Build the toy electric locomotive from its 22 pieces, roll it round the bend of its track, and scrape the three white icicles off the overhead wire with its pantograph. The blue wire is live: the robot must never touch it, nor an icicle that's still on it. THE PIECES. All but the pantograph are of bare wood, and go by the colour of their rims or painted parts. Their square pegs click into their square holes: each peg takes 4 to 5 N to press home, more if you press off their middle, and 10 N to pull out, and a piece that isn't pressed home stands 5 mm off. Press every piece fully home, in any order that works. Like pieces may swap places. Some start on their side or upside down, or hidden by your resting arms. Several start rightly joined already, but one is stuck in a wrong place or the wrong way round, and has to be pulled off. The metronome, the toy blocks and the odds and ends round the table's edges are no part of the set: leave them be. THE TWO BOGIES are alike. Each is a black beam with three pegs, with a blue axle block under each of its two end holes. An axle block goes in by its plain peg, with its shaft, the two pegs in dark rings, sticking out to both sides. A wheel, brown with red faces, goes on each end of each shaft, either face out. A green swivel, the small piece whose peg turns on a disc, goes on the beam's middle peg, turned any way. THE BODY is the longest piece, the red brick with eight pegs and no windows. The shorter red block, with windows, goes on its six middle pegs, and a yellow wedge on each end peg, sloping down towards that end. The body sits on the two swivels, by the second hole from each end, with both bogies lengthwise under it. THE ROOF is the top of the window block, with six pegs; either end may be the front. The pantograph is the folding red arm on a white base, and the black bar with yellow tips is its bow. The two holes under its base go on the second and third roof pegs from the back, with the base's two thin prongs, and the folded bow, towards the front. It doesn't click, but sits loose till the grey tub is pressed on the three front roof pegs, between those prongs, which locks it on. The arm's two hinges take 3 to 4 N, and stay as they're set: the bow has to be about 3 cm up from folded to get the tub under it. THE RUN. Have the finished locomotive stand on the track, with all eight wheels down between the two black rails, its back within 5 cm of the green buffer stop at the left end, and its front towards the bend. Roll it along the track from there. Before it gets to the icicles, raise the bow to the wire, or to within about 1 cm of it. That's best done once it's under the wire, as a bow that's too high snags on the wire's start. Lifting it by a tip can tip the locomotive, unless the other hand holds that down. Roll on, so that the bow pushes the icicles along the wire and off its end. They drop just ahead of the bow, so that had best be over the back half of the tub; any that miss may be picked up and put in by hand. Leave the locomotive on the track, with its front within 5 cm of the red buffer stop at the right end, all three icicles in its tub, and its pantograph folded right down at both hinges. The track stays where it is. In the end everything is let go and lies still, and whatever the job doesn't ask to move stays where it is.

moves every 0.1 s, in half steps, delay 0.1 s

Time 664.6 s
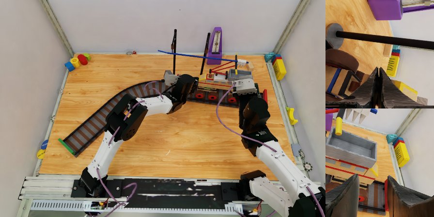C560 R579673380526506596586454479031 L537712419526529592527406522000

L501522498493488505500
L498522499493490505500
L497522501493490505500
L496522500494490504500
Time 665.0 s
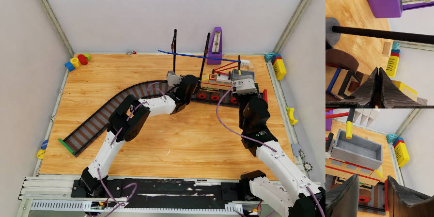C560 R579673380526506596586454479031 L540712418525529592527406523000

L495524502494490504500
L494524499494490504500
L494524499494490504500
L494522499494492504500
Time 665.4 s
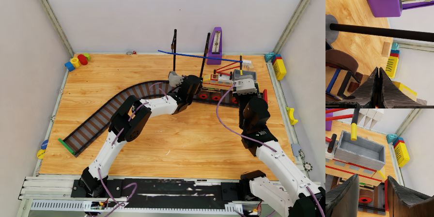C560 R579673380526506596586454479031 L542712418524529593526406523000

L493522501493492505500
L494522499493492505500
L493522501493490505500
L493524501494490504500
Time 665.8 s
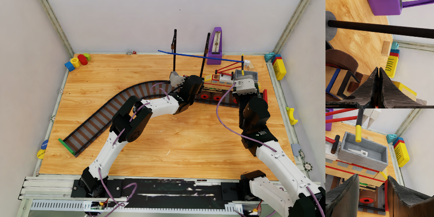C560 R579673380526506596586454479031 L543712418523530593526406524000

L494524499496490505500
L494524499496492505500
L493522501496490505500
L493522501494492504500
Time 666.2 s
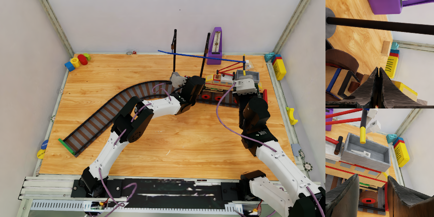C560 R579673380526506596586454479031 L545712417522530593526406524000

L493522501493492505500
L493522501493492505500
L493522501495490506500
L494522499496490505500
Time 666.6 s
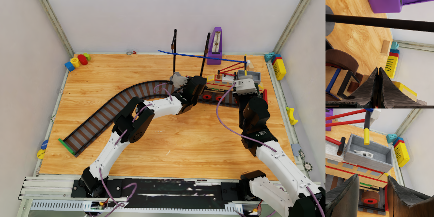C560 R579673380526506596586454479031 L546712417522530593526406524000

L494524499496490505500
L491524500494490504500
L490522502493492505500
L490522502493492505500
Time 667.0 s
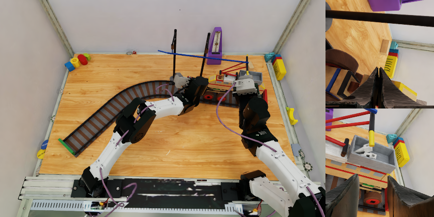C560 R579673380526506596586454479031 L548712417522530593525406524000

L490522502495490506500
L493522501496490505500
L494524499496490505500
L494524499496492505500
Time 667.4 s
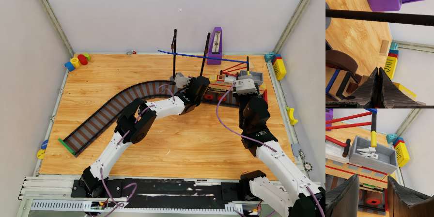C560 R579673380526506596586454479031 L549712417520530593525406524000

L489524499495492506500
L487524500495492506500
L484524501493492505500
L483524503493492505500
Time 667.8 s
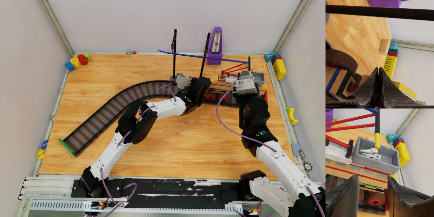C560 R579673380526506596586454479031 L550712416521529593525406524000

L483524503495492506500
L483524503495492506500
L483524503495492506500
L483524503495492506500
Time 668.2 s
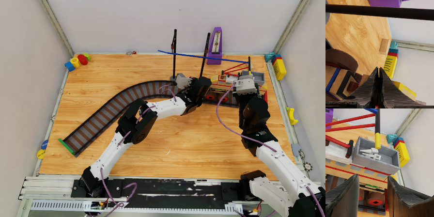C560 R579673380526506596586454479031 L550712416520530593525406525000

L483524503495492506500
L483522503495492506500
L483524503495492506500
L483522503496494505500
L485518504496494505500
L484516505496494503500
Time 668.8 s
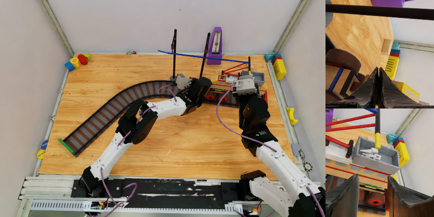C560 R579673380526506596586454479031 L550713416520531593526407525000

L484516505496494503500
L484516505496494503500
L484516505498494504500
L484516505498494504500
L485516504497494505500
L485516504497494505500
L485516504498494504500
L485514504498494504500
L485514504498494504500
L487514505498494504500
L487514505498496504500
L487514505496496503500
L487514503496496503500
L487514503498496504500
R505500516 L487514503498496504500
R511500532 L487514503498496504500
R513498546 L487514503498496504500
R511482554507498504500 L487514503498496504500
